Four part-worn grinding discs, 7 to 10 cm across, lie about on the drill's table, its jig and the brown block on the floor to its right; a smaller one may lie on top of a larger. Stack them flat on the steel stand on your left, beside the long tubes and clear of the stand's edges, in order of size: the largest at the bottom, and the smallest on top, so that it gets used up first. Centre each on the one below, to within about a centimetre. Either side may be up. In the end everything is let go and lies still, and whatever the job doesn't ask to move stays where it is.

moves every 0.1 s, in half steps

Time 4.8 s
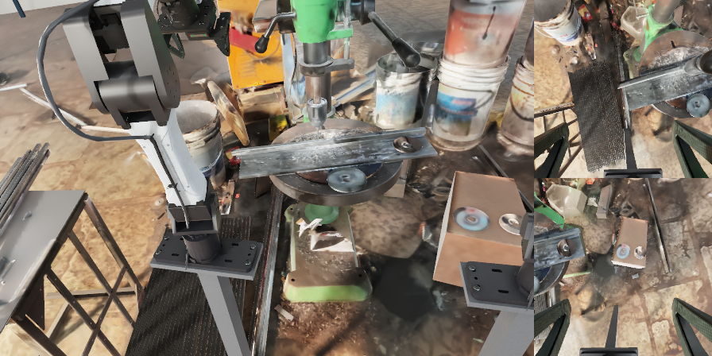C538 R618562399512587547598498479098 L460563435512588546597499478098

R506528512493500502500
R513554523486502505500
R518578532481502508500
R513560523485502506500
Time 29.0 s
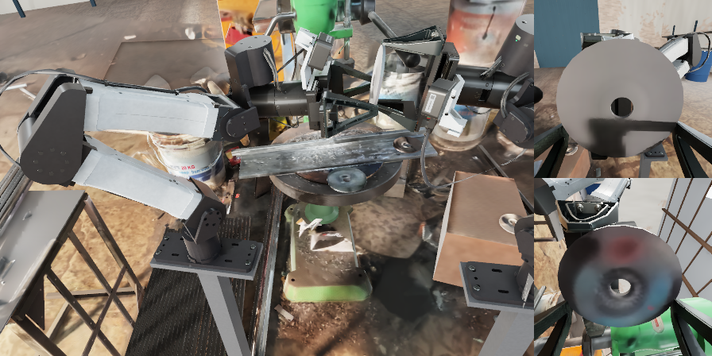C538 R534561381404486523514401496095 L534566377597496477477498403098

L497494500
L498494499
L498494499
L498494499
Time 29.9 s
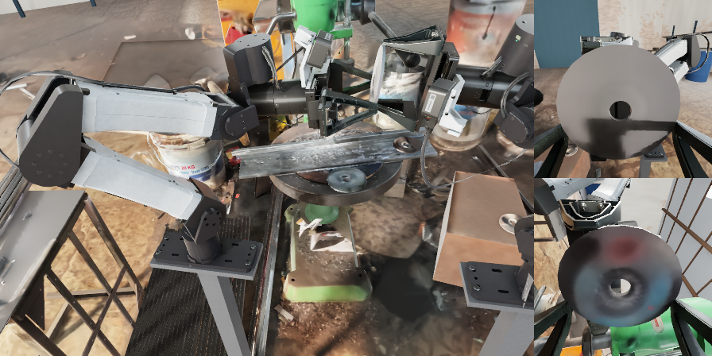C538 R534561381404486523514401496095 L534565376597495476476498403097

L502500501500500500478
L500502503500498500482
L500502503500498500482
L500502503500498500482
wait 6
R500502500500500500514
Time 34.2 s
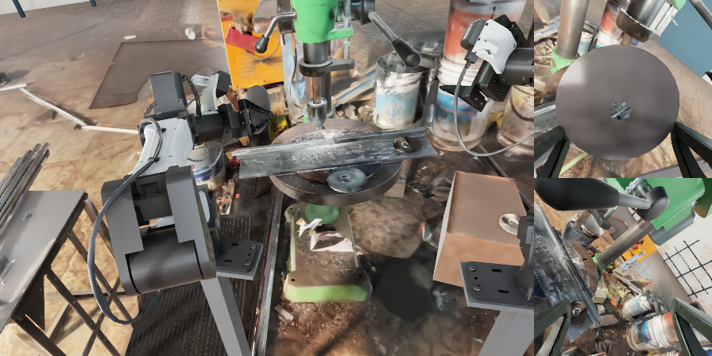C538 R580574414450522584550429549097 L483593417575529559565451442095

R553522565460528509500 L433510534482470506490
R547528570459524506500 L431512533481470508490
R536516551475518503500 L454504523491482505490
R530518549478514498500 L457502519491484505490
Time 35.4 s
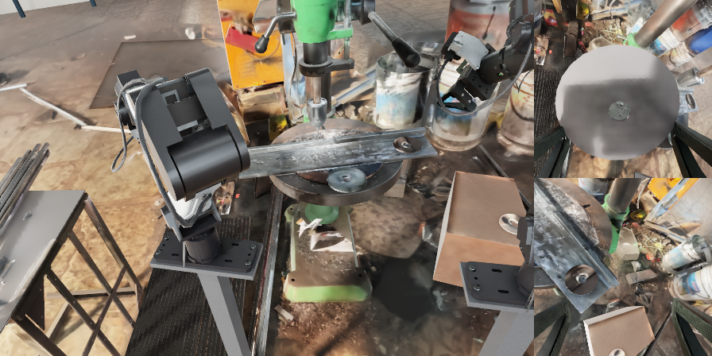C538 R591599438464563569560459569097 L456604426545557569583445491095

R539558541482506481500 L445504512486484502490
R534548532485504483500 L459500511492490501490
R542546528488506483500 L455502508490490500490
R551546530488506480500 L448504508487488500490
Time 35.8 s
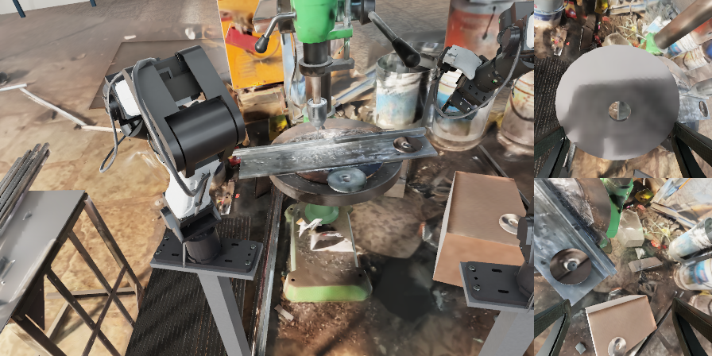C538 R595609443470572563559463571097 L447607427538564567584446504095

R561556530485508480500 L439508510484484500490
R551546522486508482500 L453504509492488501490
R562544518488510483500 L449506506490488500490
R569544519486510482500 L442508506488486499490
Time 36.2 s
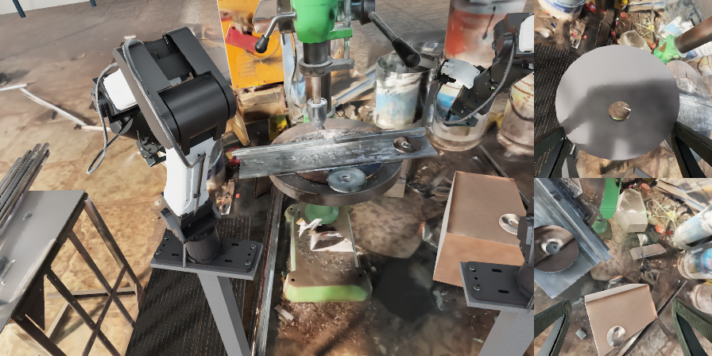C538 R602618446477579557559465572097 L438610427530571564584449516095

R579556519485512480500 L431510507486484499490
R564548512488510483500 L448508505488488499490
R564546509487510485500 L445510502488488499490
R570546512487510485500 L438512502486486499490
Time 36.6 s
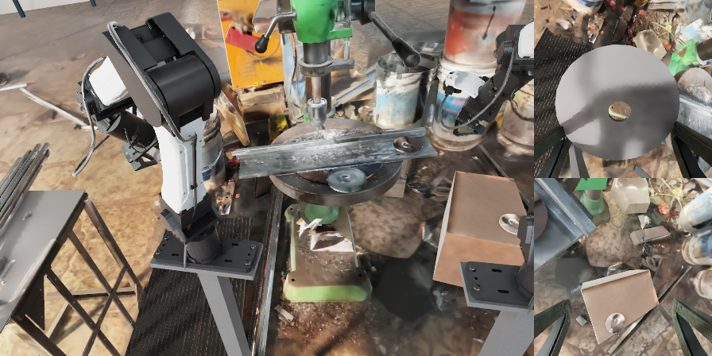C538 R610627448485584552561467572097 L428613427524577559583452529095

R579554513484512485500 L425514502484482498490
R565548505484510488500 L443510501488486499490
R564548502486510489500 L440512499488486499490
R568550505486512489500 L433514498488484499490
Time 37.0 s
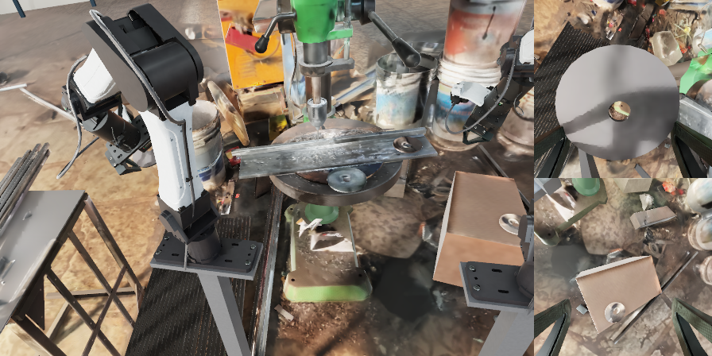C538 R618635450491589545563470571097 L417616427517582554580456541095

R576560504483514489500 L418518497486480499490
R562552498485512490500 L438514497490486497490
R559552496485510490500 L437514499490484497490
R561554497483510492500 L431516497490482497490
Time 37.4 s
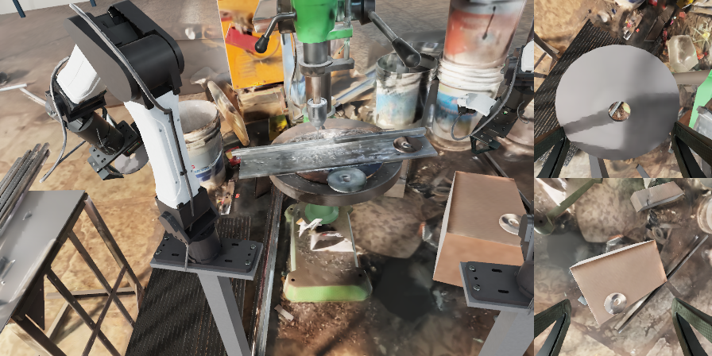C538 R626644450496592538567474570097 L406619426512587548577462551095

R569566496482512494500 L420520495487480497490
R559556493485510493500 L438516495490482497490
R556560490484512495500 L438516495490482497490
R555562492484512495500 L431518494490480497490
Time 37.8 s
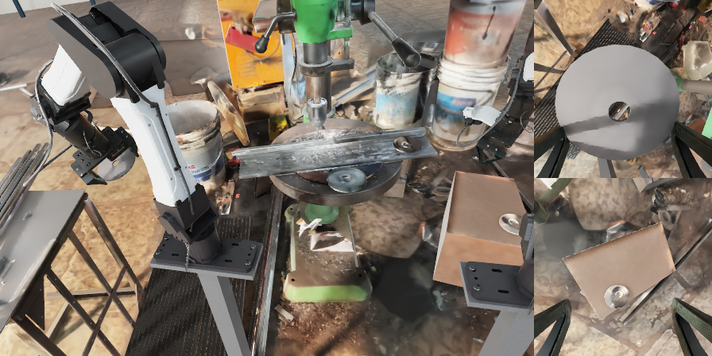C538 R634654449499595530570479568097 L394623425506590542573467560095

R559572490482514496500 L419524493487476497490
R551562484482512496500 L438522492491480495490
R548562481484512498500 L438522492490480497490
R545564485484514498500 L431522491490478497490
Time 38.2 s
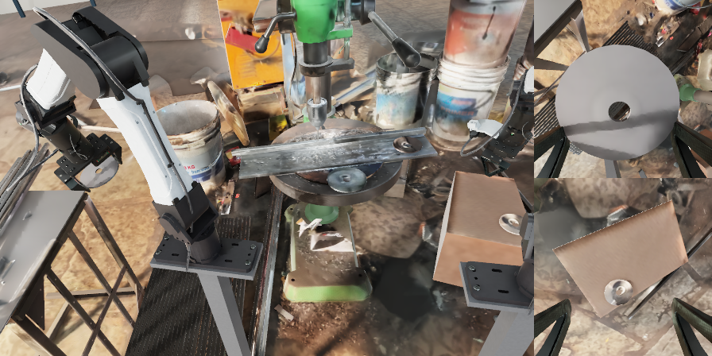C538 R639665448501597522573484566097 L383626424501593536568473568095

R548576481483516499500 L419526490488476499490
R540566478484514498500 L440524489490480497490
R538568474483514499500 L441526487490478497490
R538568474484514500500 L433528488488478499490
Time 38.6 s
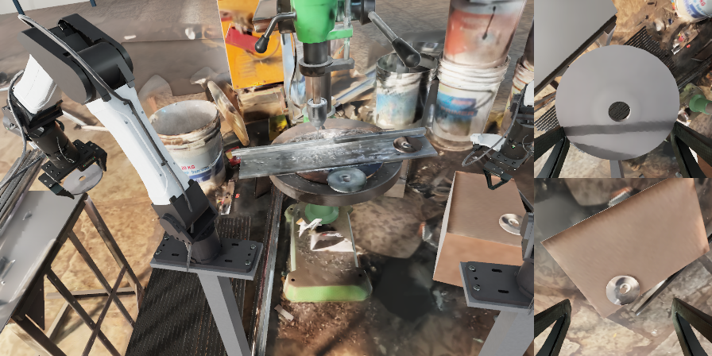C538 R644676446501599515577490563097 L372630423495596529562480576095

R541578474484516500500 L420534485488474499490
R533566470484514500500 L441530484491478498490
R532566469484512500500 L442532483491478498490
R534564473486512499500 L434534484490478500490
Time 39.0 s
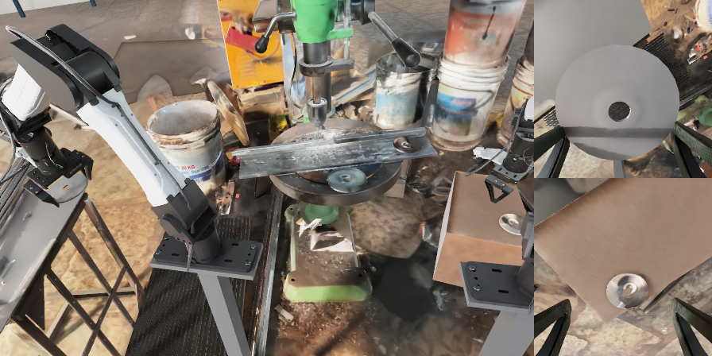C538 R647687443501600508581495559097 L360634421490597522555487582095

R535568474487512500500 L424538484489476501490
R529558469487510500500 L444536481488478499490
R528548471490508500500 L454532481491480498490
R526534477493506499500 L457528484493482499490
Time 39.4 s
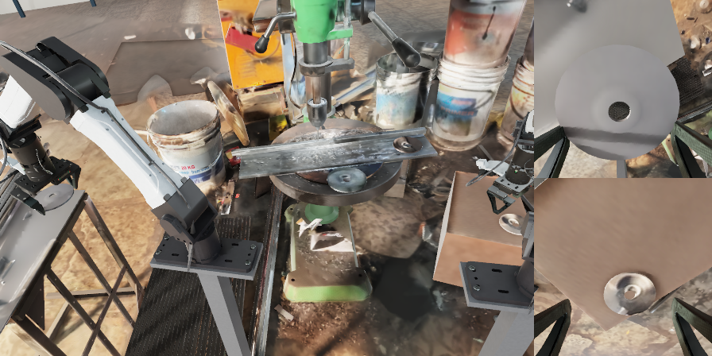C538 R650696440500600503583498556097 L351638419486598515549493587095

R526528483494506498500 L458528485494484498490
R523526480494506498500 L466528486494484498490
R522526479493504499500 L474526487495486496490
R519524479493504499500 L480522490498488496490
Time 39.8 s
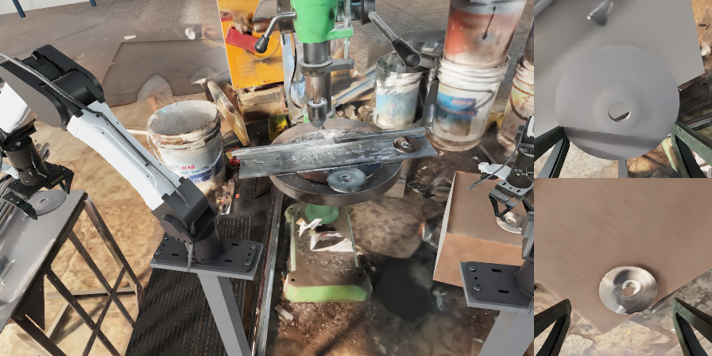C538 R652699439500600502584499555097 L345641418483598511545498589095

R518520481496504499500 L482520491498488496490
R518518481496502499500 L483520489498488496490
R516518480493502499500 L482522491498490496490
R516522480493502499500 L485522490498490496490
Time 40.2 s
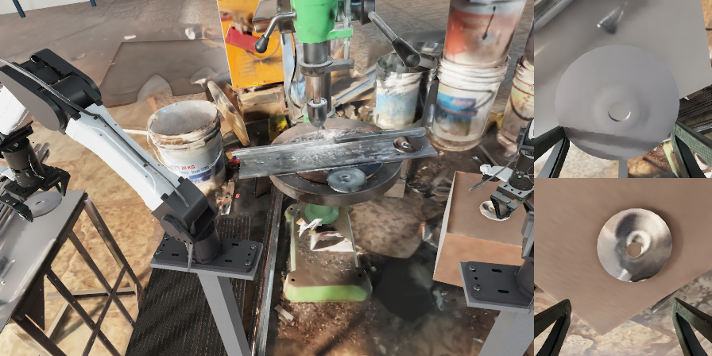C538 R653700439500600502584499554097 L342642417482598509542500591095

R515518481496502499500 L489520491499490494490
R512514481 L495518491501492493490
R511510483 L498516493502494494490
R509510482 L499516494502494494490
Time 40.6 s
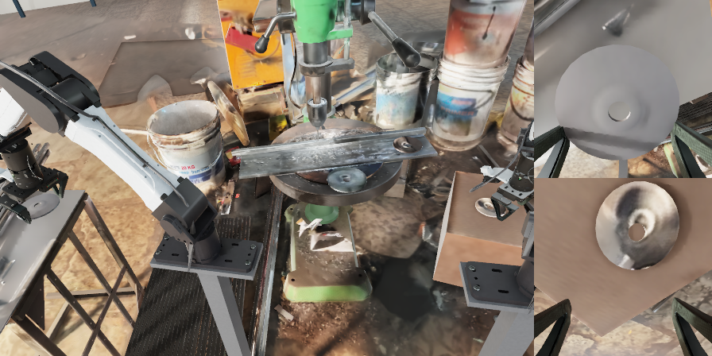C538 R654701438500600501584499554097 L341642417482598507541501591095

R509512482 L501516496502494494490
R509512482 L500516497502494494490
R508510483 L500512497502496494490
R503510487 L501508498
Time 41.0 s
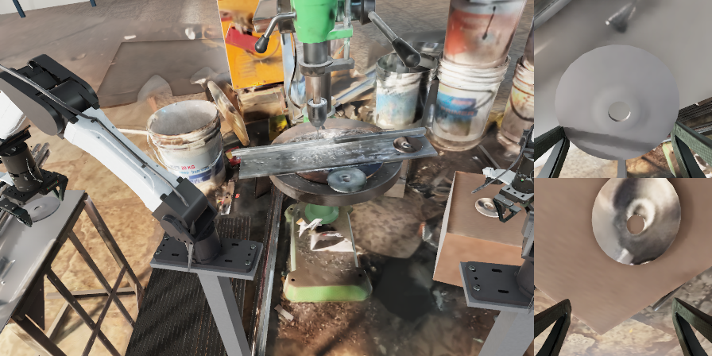C538 R655702437500600500585500553097 L341644416484598506539500592095

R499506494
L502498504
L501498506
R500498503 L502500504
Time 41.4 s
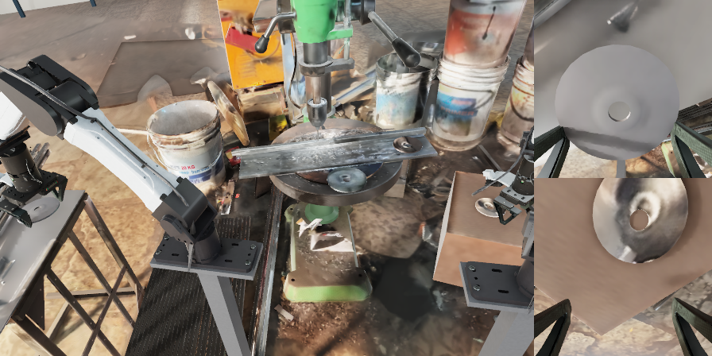C538 R655703436500600499585500553097 L341644416484598507538500592095

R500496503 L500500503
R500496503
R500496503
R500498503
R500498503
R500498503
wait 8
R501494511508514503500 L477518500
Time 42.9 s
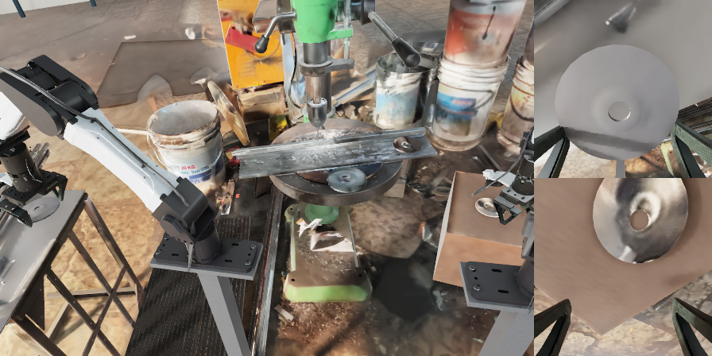C538 R655703436500600499585500553097 L340644416484598507538499592095

R502490520516526505500 L453536501
R499490517515524507500 L461534498
R496484515517530511500 L475540493
R500474526523536510500 L478534496
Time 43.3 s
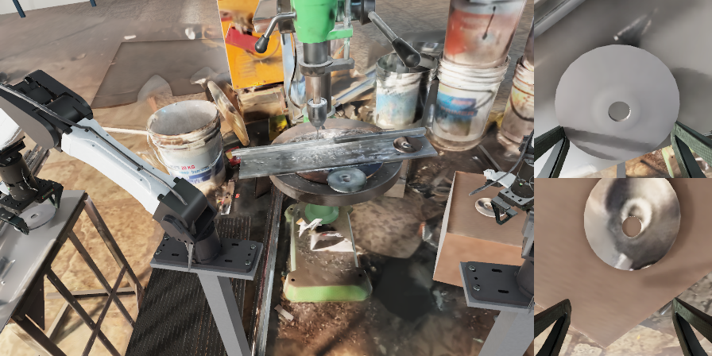C538 R654705437499600506590498544097 L335651416485599507537499593095

R503464535528544509500 L480532502
R505454542531548512500 L490532500
R505452549531548512500 L494520501
R502456550533548513500 L496510499
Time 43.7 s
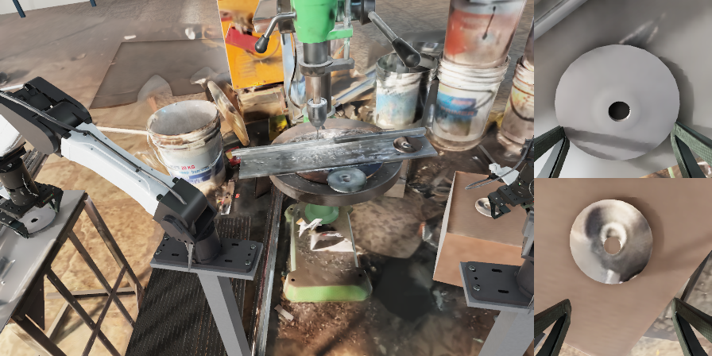C538 R655704442499598520597496524097 L333654416484599507538499593095

R494466543526540513500 L500510497
R488472534516530512500 L500510497
R490474533513520510500 L500510497
R493476535512516507500 L502510497
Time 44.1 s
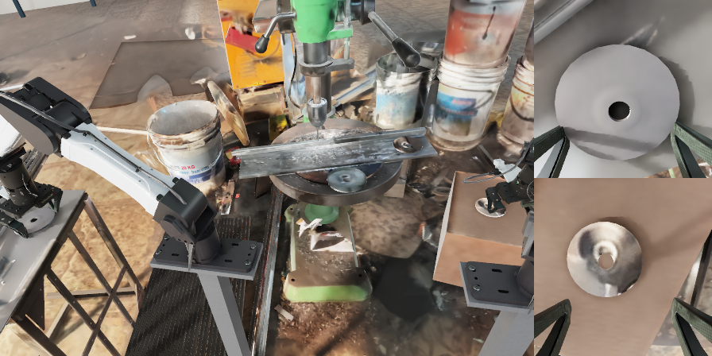C538 R654704445499596526600499510097 L332654416484598507538499592095

R490478535512512504500 L502510497
R487482536512510504500 L505510497
R484486536512510504500 L505510497
R488486529509508505500 L505510497
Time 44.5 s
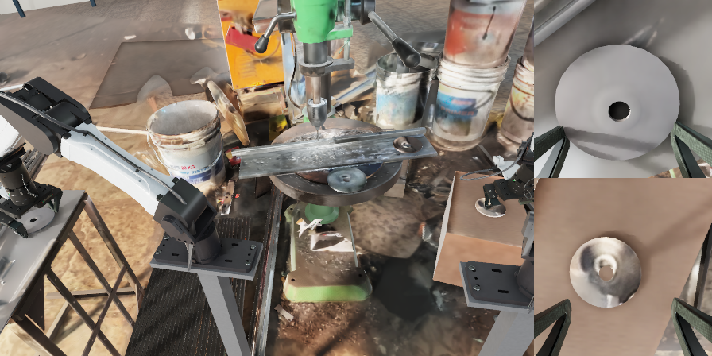C538 R654703447500596530600499505097 L332654416483598508539499592095

R490488520508504503500 L505510497
R492488517505502504500 L505510497
R493490515505502504500 L505510497
R492490514505502504500 L505510497
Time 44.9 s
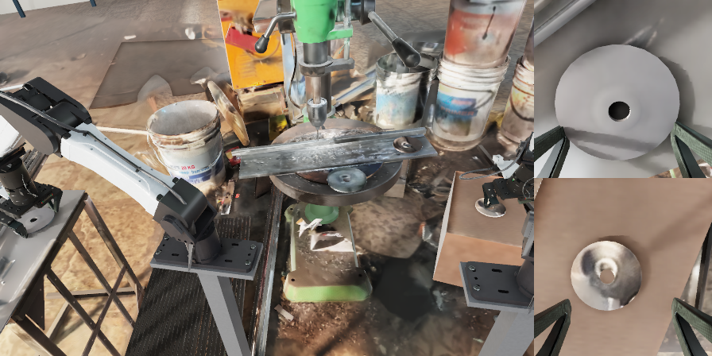C538 R653703448500595531600499504097 L332654416483598508539499592095

R492490514505502504500 L505510497
R493490512 L505510497
R496490512 L505510497
R500490510 L505510497
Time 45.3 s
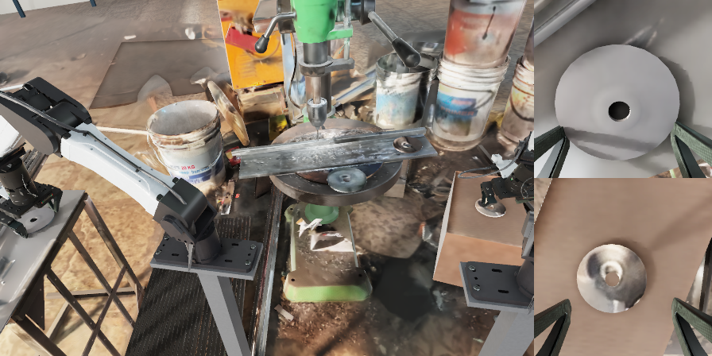C538 R652703449498595531600501503097 L332654416483598508539499592095

R504492508 L505510497
R505492507 L505510497
R505492507 L505510497
R505492507 L505510497
R505492507 L505510497
R505494504 L505510497
